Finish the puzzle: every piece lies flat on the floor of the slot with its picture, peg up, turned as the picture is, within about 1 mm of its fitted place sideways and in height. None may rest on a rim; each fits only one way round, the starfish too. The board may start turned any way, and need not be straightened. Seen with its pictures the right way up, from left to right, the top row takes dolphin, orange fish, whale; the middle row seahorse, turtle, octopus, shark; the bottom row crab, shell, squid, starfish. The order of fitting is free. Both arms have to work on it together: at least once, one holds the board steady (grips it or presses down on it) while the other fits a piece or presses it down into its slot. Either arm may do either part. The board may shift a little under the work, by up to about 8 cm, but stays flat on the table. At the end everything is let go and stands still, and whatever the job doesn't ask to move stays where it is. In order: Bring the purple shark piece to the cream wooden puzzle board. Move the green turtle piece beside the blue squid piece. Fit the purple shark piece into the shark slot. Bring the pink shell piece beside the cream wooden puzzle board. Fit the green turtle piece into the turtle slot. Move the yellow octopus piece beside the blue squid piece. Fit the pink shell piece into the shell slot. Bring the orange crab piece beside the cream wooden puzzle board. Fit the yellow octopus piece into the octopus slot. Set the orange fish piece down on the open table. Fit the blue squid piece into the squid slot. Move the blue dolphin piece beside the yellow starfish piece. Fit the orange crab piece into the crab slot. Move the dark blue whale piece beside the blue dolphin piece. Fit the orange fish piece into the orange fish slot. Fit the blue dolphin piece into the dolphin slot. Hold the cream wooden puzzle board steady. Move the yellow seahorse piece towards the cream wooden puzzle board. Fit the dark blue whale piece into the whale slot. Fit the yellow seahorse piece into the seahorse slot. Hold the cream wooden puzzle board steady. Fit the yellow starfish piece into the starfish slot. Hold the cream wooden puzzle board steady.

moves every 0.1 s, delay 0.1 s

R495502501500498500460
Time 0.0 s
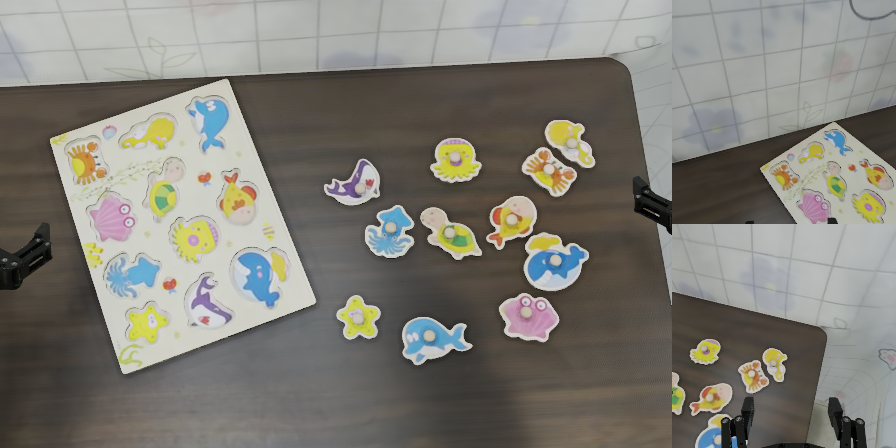C571 R583709336473558577594500533070e596698211 L420707321517559579598501478069e421695197

R490503501499496500460
R478507503498491500468
R468510505498486500486
R458513506498482499495
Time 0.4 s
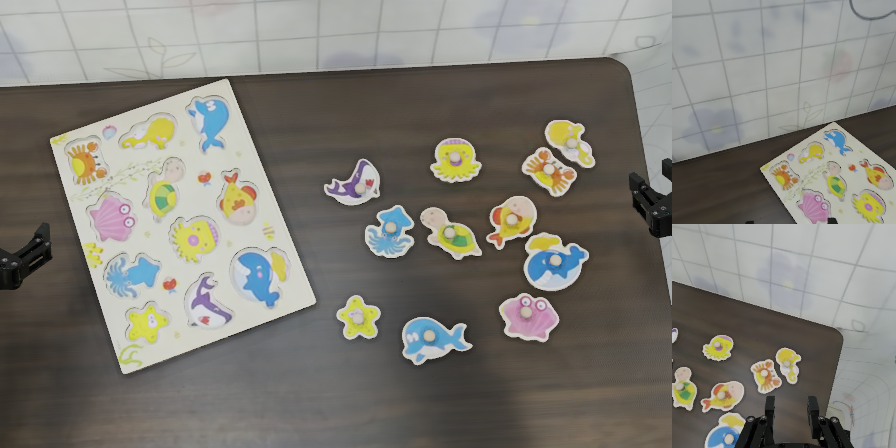C571 R574713336464560571589501545027e599697215 L420707321517559579598501478069e421695197

R452515507498479498500
R449516508498478498500
R451516509498478497500
R450515509498478497500
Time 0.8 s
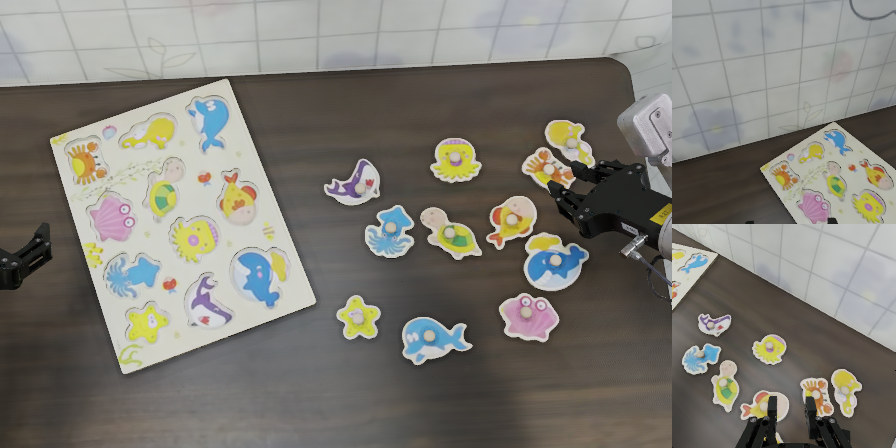C571 R553720338445564554571501571026e603694226 L420707321517559579598501478069e421695197

R451514510499479497500
R450514510499479497500
R449514510499478497500
R448513510499478497500
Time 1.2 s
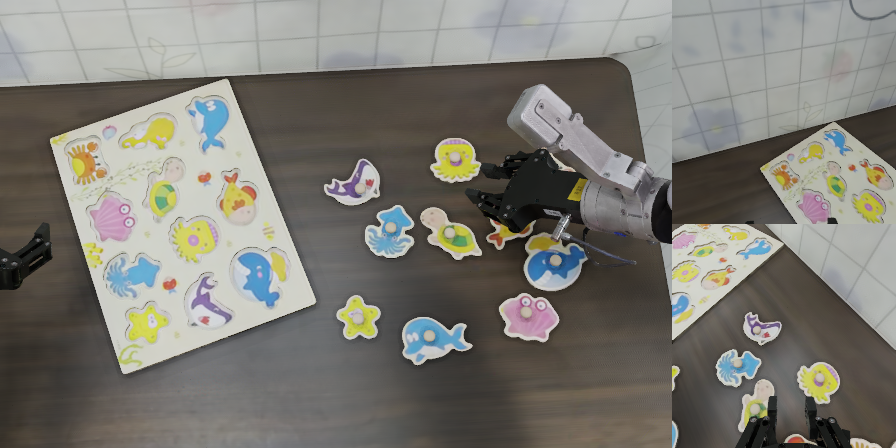C571 R535727339435567536548501588026e600690241 L420707321517559579598501478069e421695197

R448513510500478497500
R453511509500481498500
R460510508500484498500
R471507507500489499500e482484529
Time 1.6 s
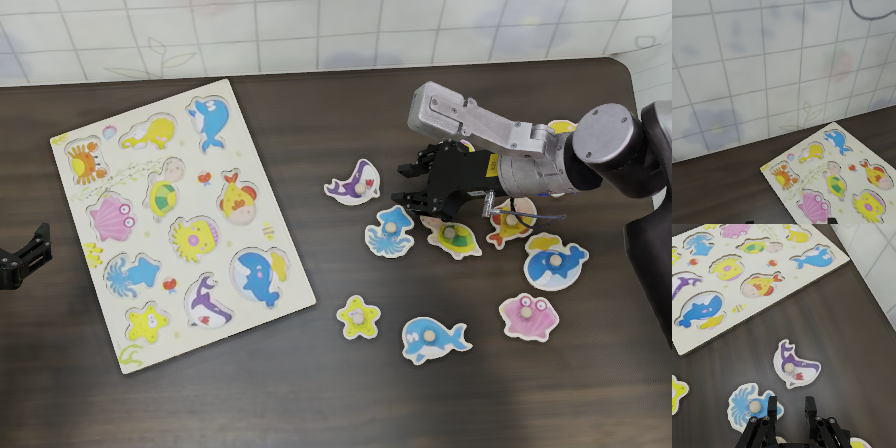C571 R514735342430570513518500598026e589685258 L420707321517559579598501478069e421695197

R479505505500492499500e488485522
R491504504501495498500
R493501502
R497500501
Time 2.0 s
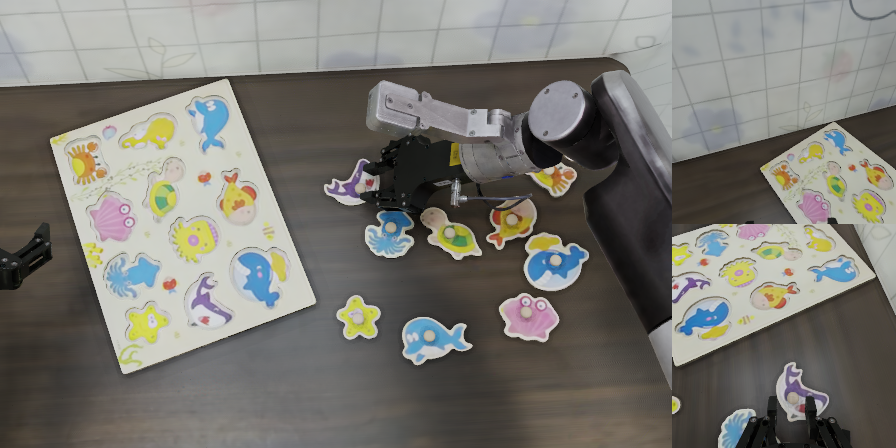C571 R509736343430571507511500599026e585682265 L420707321517559579598501478069e421695197

hold
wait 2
R498501501
R496503501
R494506502
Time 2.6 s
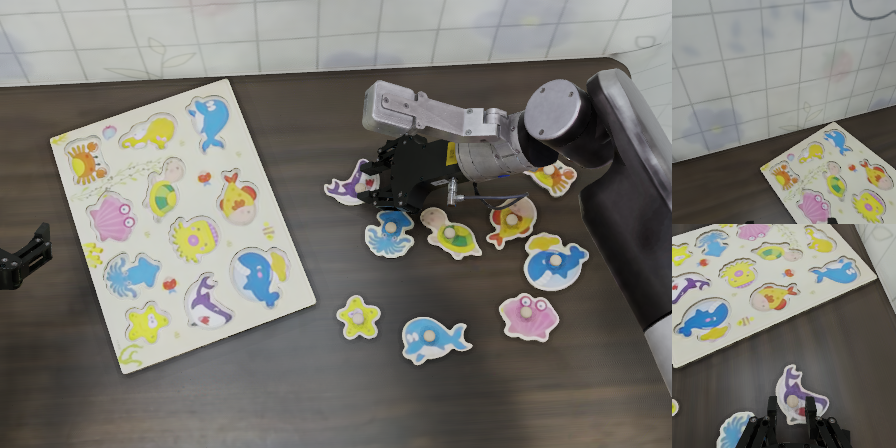C571 R508737343430571507510500599026e583681266 L420707321517559579598501478069e421695197

R493508502
R494509502
R496509502e498495505
R497507501e501495505
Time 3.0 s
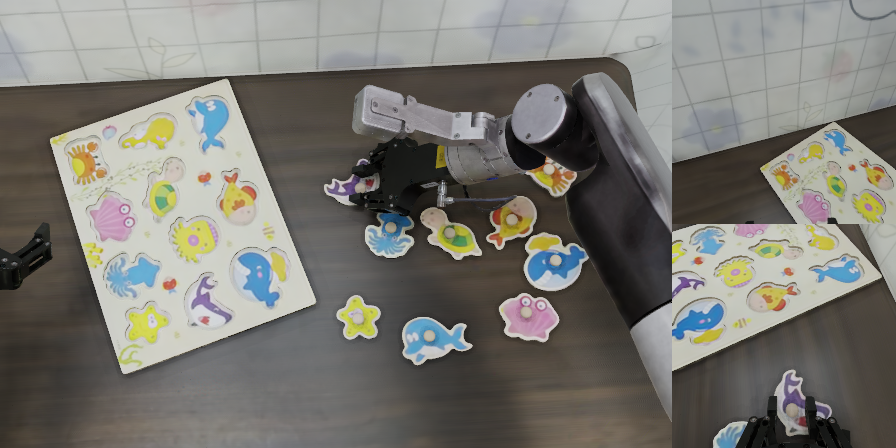C571 R505740344430571507510500599026e581681266 L420707321517559579598501478069e421695197

R501505501
R501503501
hold
R500500501500500500480
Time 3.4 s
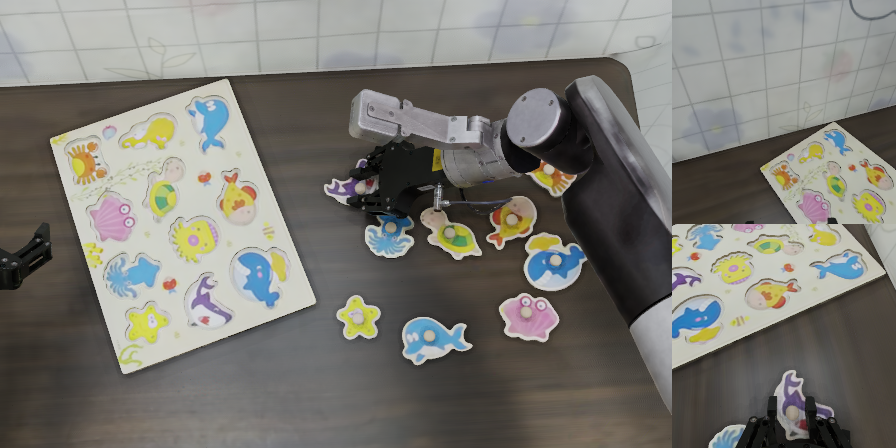C571 R505742344430571507510500599026e581680267 L420707321517559579598501478069e421695197

R500500501500500500480
R499499500500500500489
hold
hold
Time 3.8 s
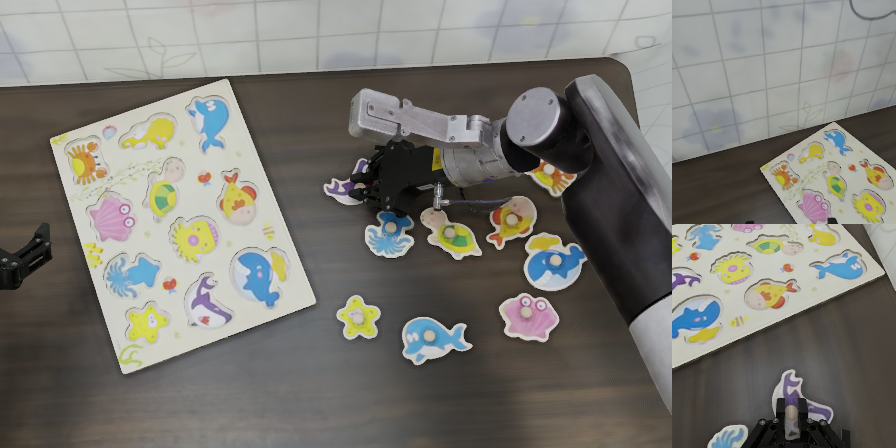C571 R505742344430571507510500599011e581680267 L420707321517559579598501478069e421695197

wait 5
R500496500
R501491500
R500486500500502500490
R500483500500504500490
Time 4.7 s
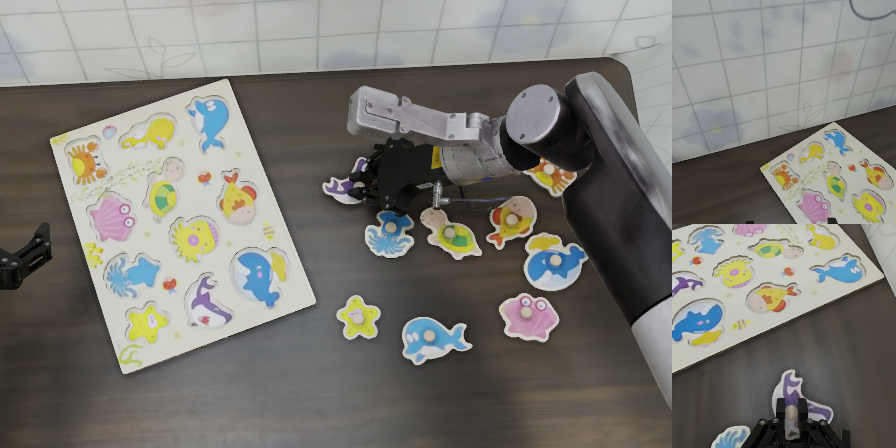C571 R505740344430571507511500599011e582681267 L420707321517559579598501478069e421695197

R498488497501509501490
R497493496501514500490
R495499491499518500490e511518475
R493500491500521501490e504522471
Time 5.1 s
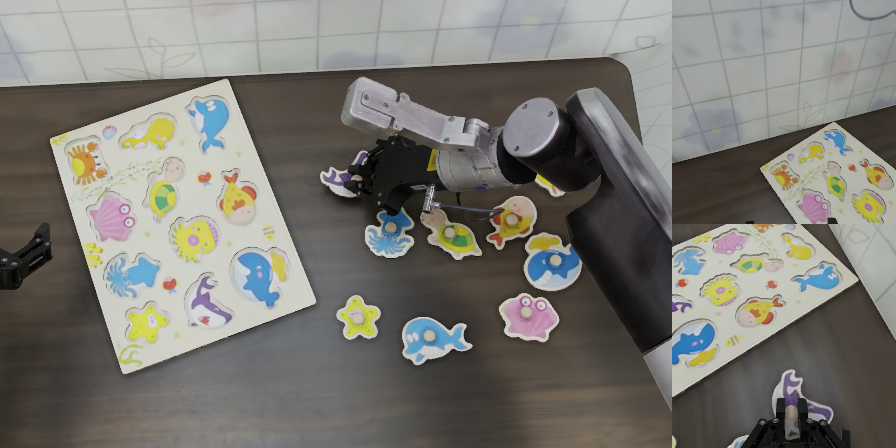C571 R503734343433571523532500595011e586686259 L420707321517559579598501478069e421695197

R494503489500522500490
R491502487499522501490
R490501487499521502490
R490501488499522502490
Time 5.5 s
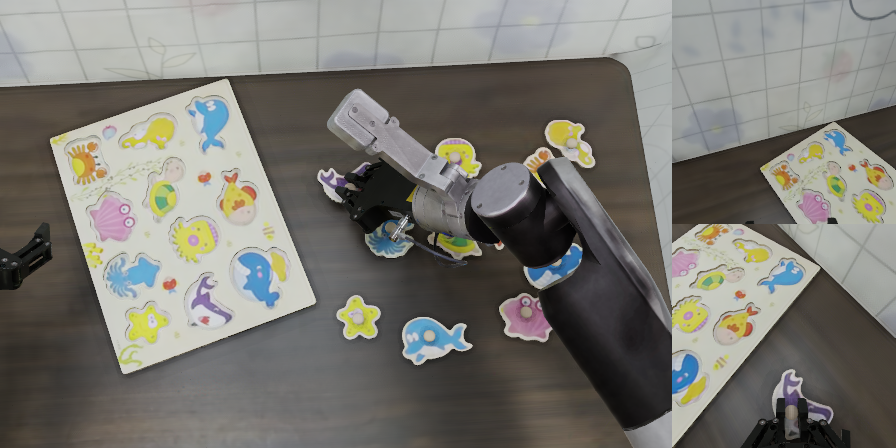C571 R502735341444572542558498581011e583694249 L420707321517559579598501478069e421695197

R491501490499519502490
R489501490499516502490
R494504494500512501490
R494506494499508502490
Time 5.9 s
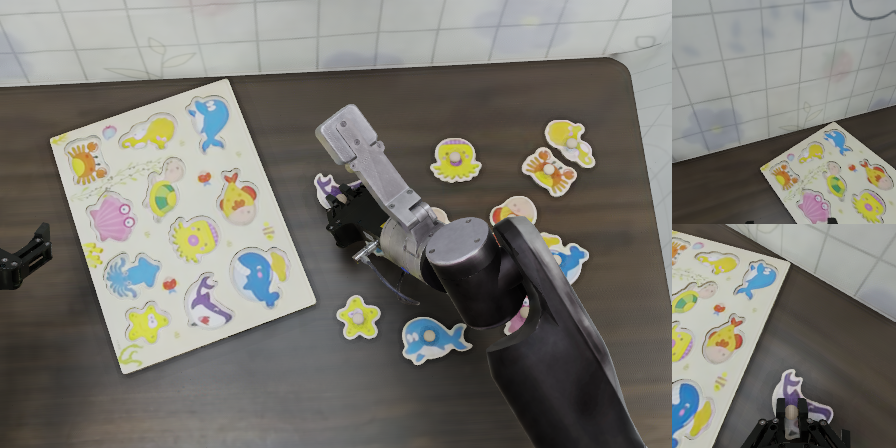C571 R499735338456571555578499563011e571701237 L420707321517559579598501478069e421695197

R498507497500505501490
R498507498
R501507499e506499502
R501506500e508499504
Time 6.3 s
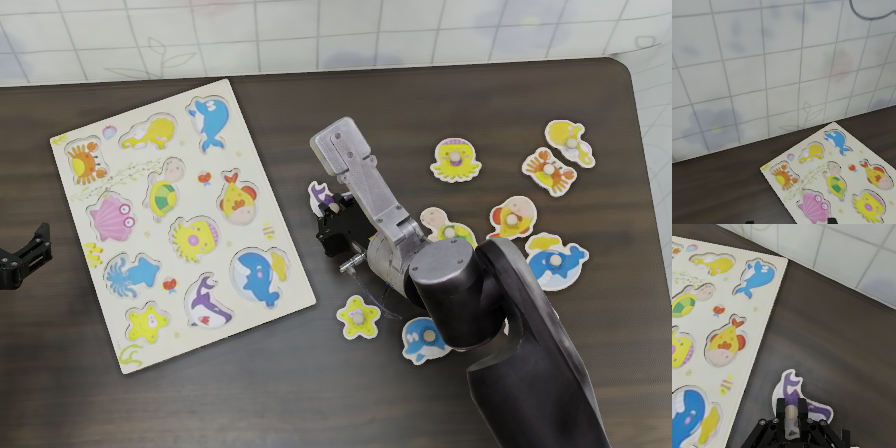C571 R498738337458571557581501558011e567703233 L420707321517559579598501478069e421695197

R502503502
R501500502
R501499502
hold
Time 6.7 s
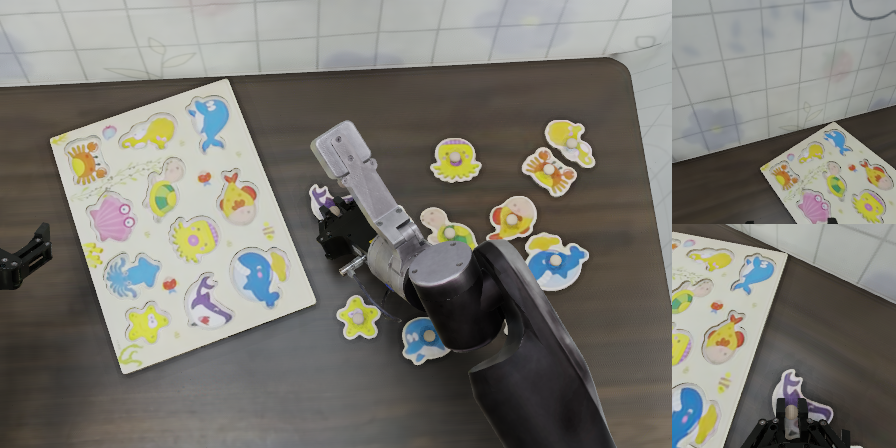C571 R498739337459571557581500558011e568702233 L420707321517559579598501478069e421695197

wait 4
R500500500
R500501500
R500503500
R500504499
R500505499
R500506499e508498504
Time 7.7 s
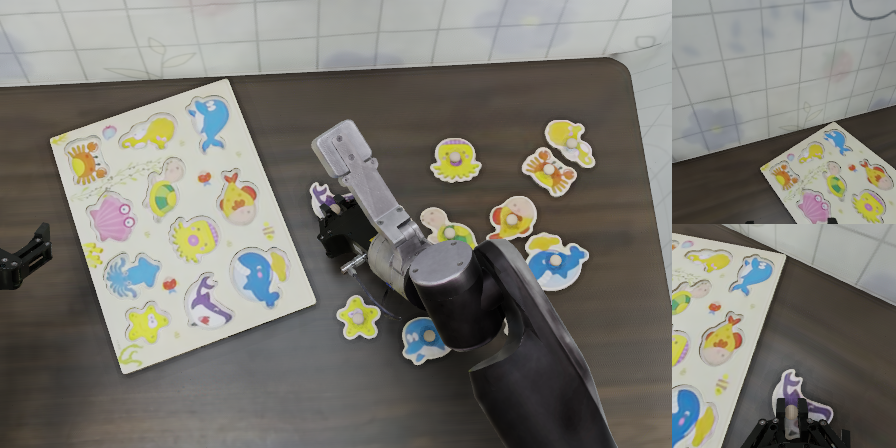C571 R498740338459570558581500558011e569702234 L420707321517559579598501478069e421695197

R500506498e509498505
R502504501
R501504501
R500504500
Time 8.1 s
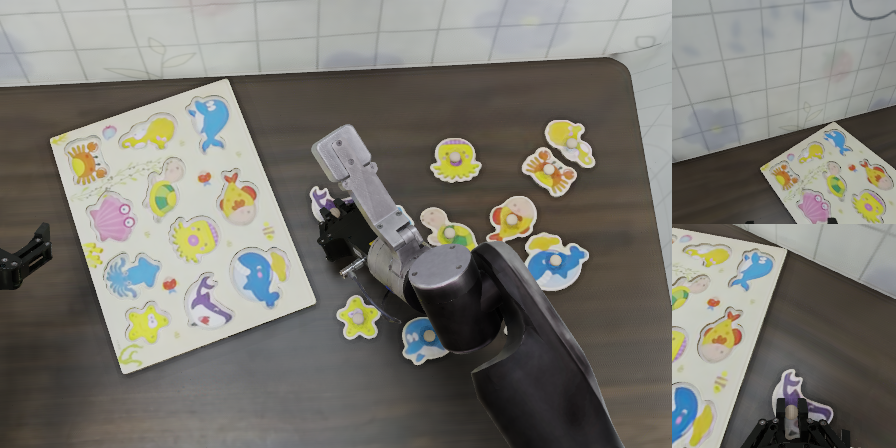C571 R498742337459571558581500558011e571702235 L420707321517559579598501478069e421695197

R500502499
hold
hold
hold
R500501499499500499515 L506502501499500499460
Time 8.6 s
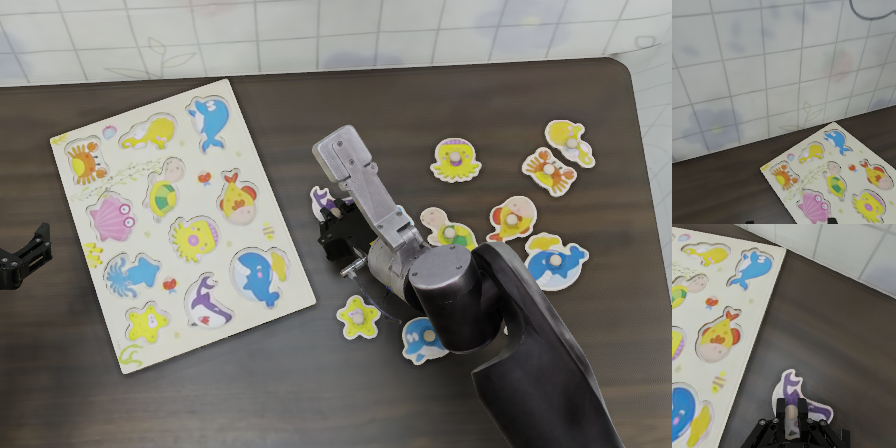C571 R498742337459570558581500558011e571702235 L420707321517559579598501478069e422695197

R500501499499500499515 L511504501499501499460
R499495500500500500512 L526509503499503500469
R500489501 L538513504498503500488
R505484500500498500500 L553517505497504500500
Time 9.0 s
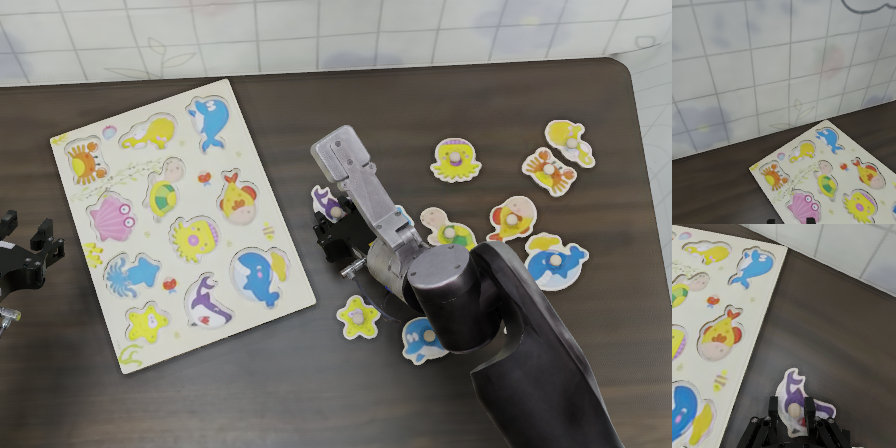C571 R498742337459571557581500558024e572702235 L427710322519560578597500476028e424696198

R511481499500496500500e521495509 L560519507497505500500
R525485497501491500500e543489510 L565520507497506500500
R537491495501486499500 L564522507497506501500
R552497493501482498500 L565522506497506500500
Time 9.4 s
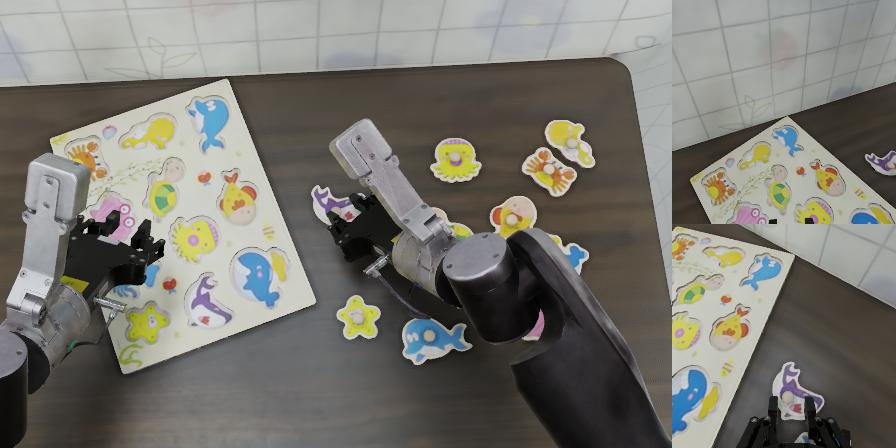C571 R504736335452571552574502567025e583698238 L451718325523564573595501470026e433700203

R558498491501479498500 L564522506496506500500
R557502493501482497500 L564522507496506501500
R551502495501485498500 L564521507497506501500
R536502495500489498500 L557519506497505500500
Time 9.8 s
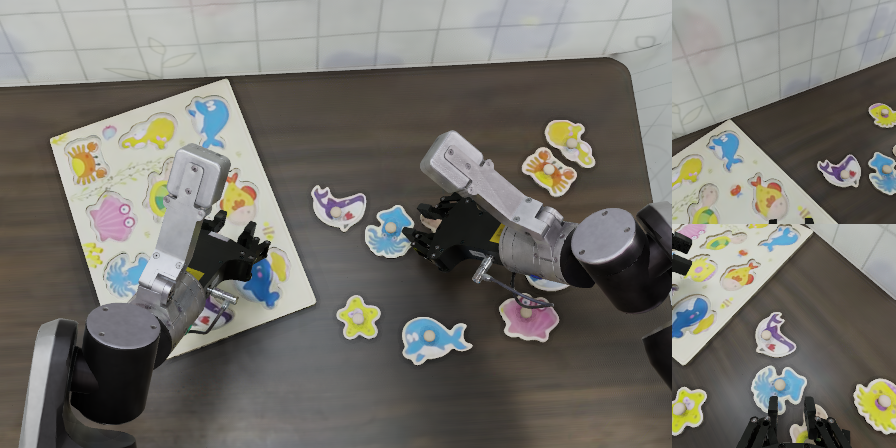C571 R524735331439570537552501585025e607687240 L476728329527568568593500463026e443702210

R526502498500493498500 L549517505498504500500
R513501499500496499500 L534513504499503501500
R509501501 L524511502e505499510
R502500500 L513506502e498499508
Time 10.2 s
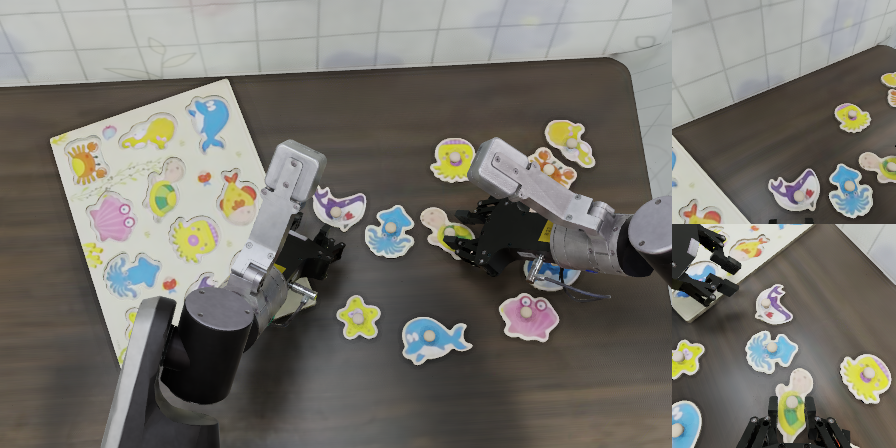C571 R533736329437571531544500590025e613681240 L494735331530570564591500458026e451702215

R501500500 L507504501499501501500
L502502501
hold
hold
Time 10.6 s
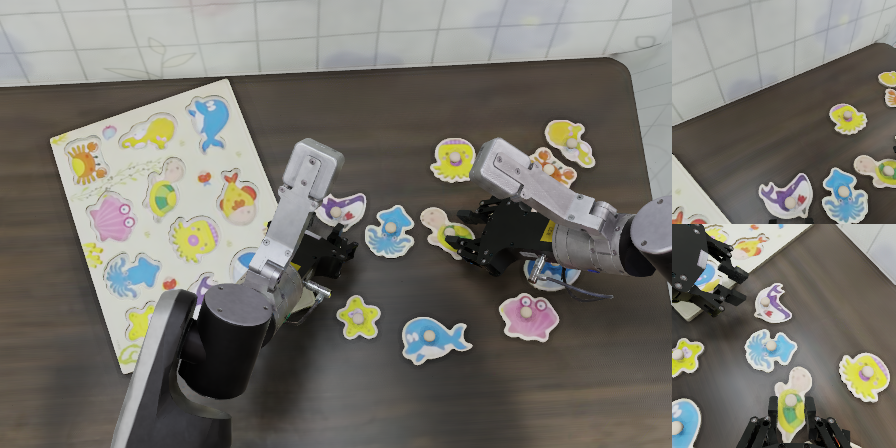C571 R533736329437571531544500590025e614681240 L496736331530571564591500458026e451702217

hold
R499501501 L503502504
R497503502 L505504508
R494506503 L508505513
R493507504 L509507515
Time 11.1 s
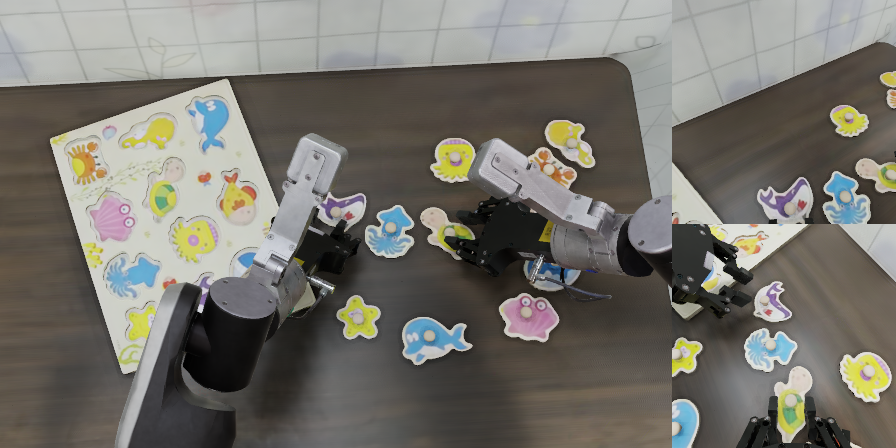C571 R532738330437571531544500590025e613682241 L498738334530571563590500457026e452702219

R494508504 L507508513e497497514
R495508504 L505509510e493497512
R496507503 L500508507
R497505502 L500506503
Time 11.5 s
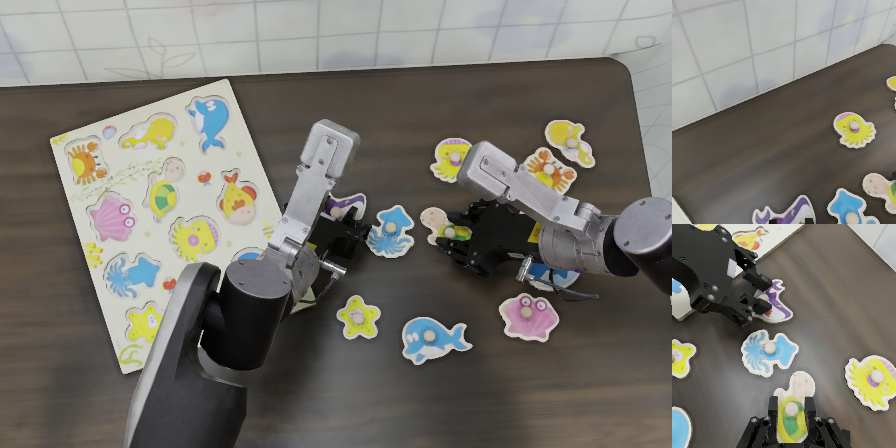C571 R531741331437571531544500590025e611683242 L500741338530571564590500457026e452701223

R499502502 L500504501
R499501502 L500502500
R499500502500499500481 L500501500500500500480e492499503
R499499501500499501481 L500500500500500500480e492499503
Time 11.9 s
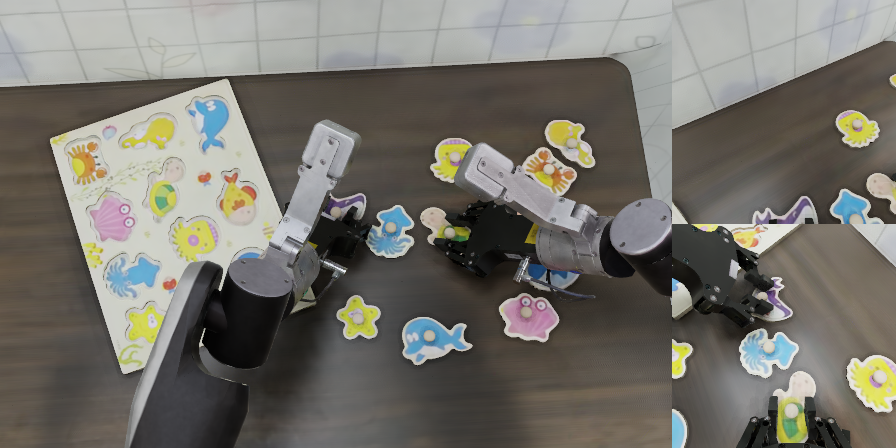C571 R531743331437571530543500590017e610683242 L501742338531571563590499457017e451700224

R499498501501500501489 L497500501501500501489
L500500500500500500495
L501500500500500499495
L501500500500500499495
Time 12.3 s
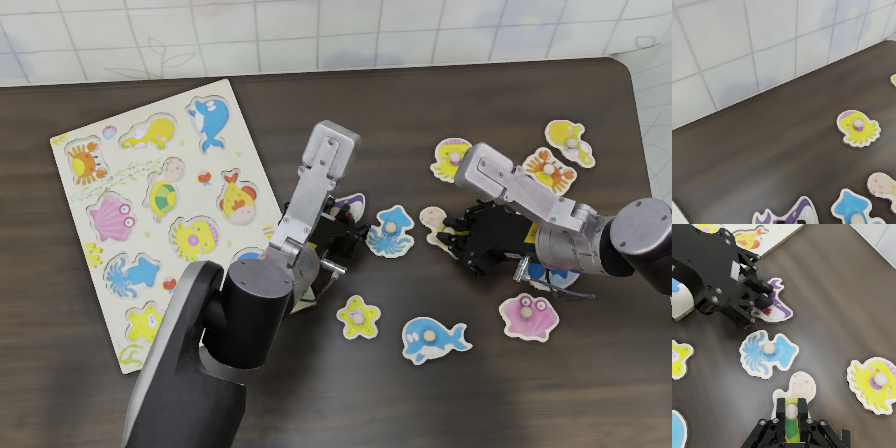C571 R530742331436571531543500590011e610683242 L500742338530571564590500457011e450700224

hold
hold
hold
hold
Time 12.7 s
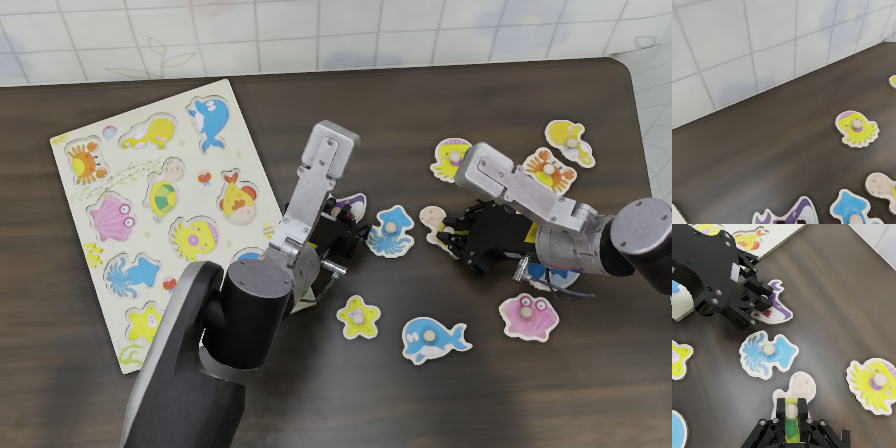C571 R530742331436571531543500590011e610683242 L500742338530571564590500457011e450700225

R500496500 L500494500
R500490500 L500489500
R499486503500502499490 L497483498500502500490
R497483506500504500490 L493481496500505500490
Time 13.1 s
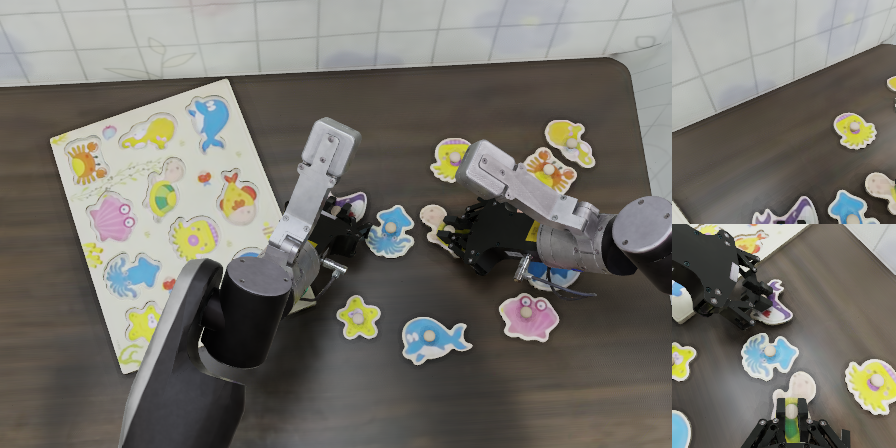C571 R530740331437571531544500590011e610683242 L500740338531571563590499457011e448700225

R491485512501508500490 L484485491501510500490e460494503
R486491516501512500490 L477491485501514500490
R479495518500515501490 L465497480501519502490
R477498521499518501490 L462499476501523501490
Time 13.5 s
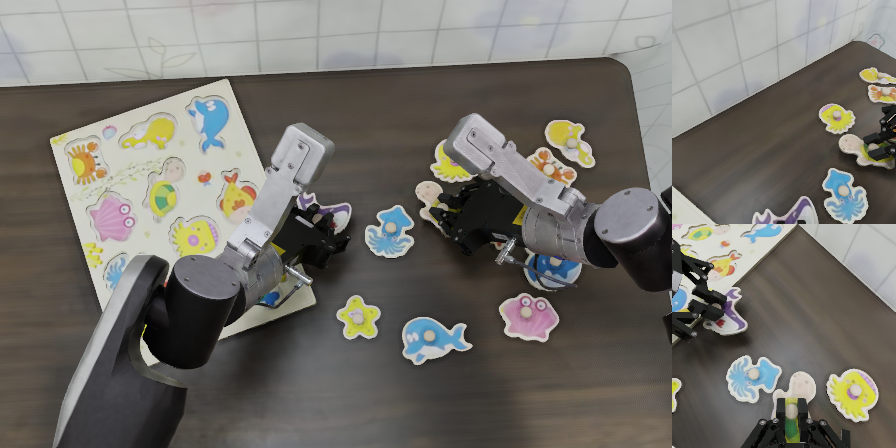C571 R527736337443571541557499582011e606686242 L494735332543570557581498441011e432697225

R475498522500519502490 L456501475501523502490
R475498522500520502490 L457501474500522502490
R475500521499520501490 L458501474500522502490
R473499521500519501490 L458502475500523502490
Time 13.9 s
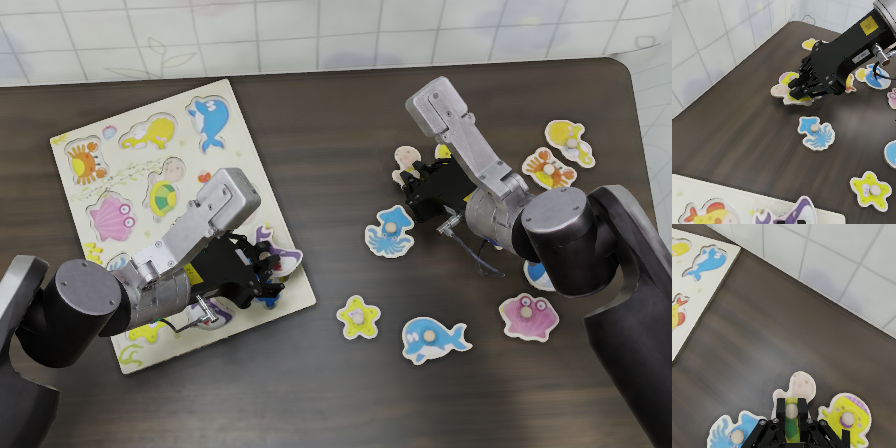C571 R518736348460571557581499558011e586696243 L478734319562570537552499415011e407684223

R476499519500516502490 L463502478500520502490
R479499517500514502490 L467503483500516502490
R486501513500510501490 L477505487500511501490
R487503508499506501490 L484506492500508501490
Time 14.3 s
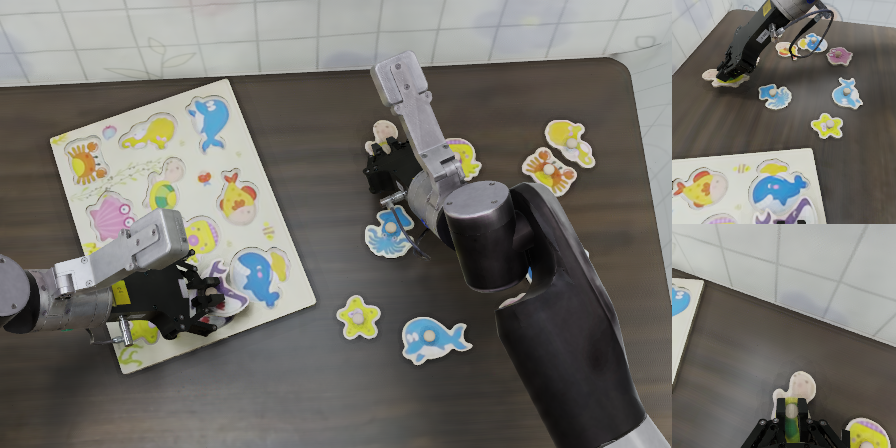C571 R511736355472571565592500540011e569699243 L465735311568571521529500404011e399676223

R495504506500504500490 L492507494500505500490
R495504504e502498505 L495507498
R499505502e508498505 L498507498
R502503502 L499506498
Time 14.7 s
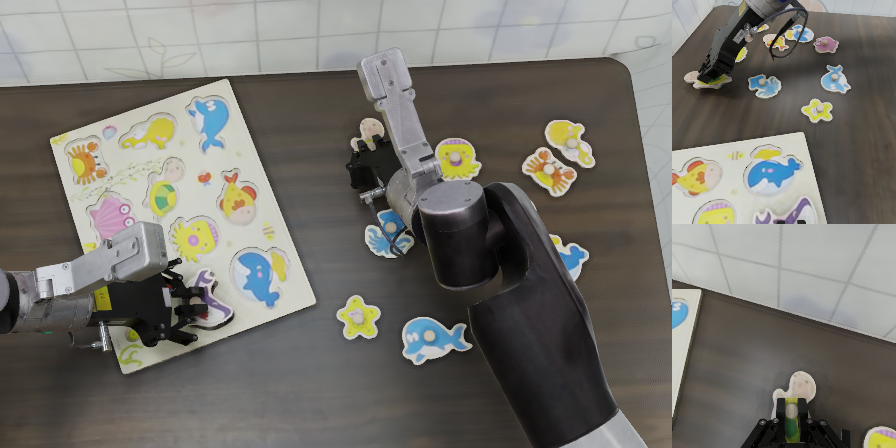C571 R509739356474571565593501537011e565699244 L463737310569570518525500403011e398675223

L501504499e498497503
L501502499e498496503
hold
hold
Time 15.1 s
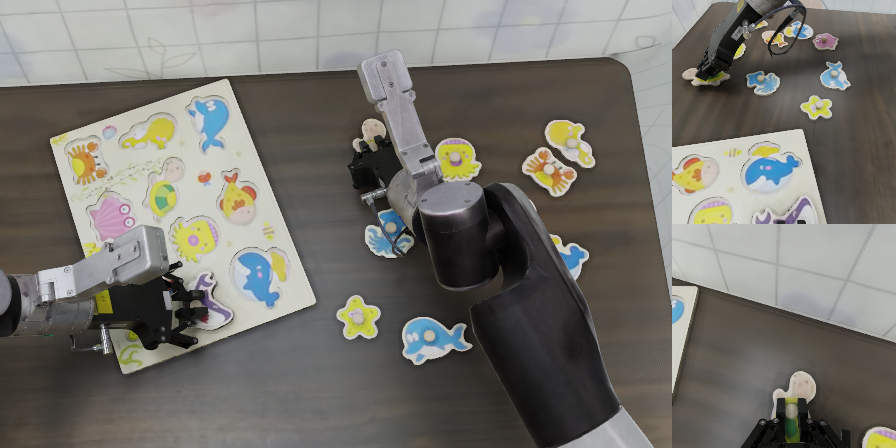C571 R509739356474571565593500537011e566699245 L463739309569571518525500403011e398674224

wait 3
R500501500 L501501500500502500490
R500502500 L501502501
R500503500 L501503502
R500504499 L500503500
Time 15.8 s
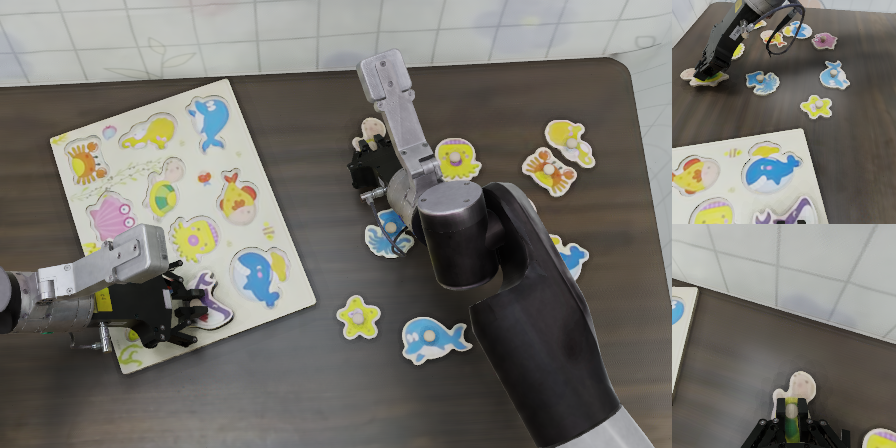C571 R509739357474571566593500537011e566698245 L463739310569571517524500403011e398674224

R500505499e509498504 L500504500
R500506499e510498505 L500505499
R503504501 L501505499e499496505
R500503500 L501505499e499496505
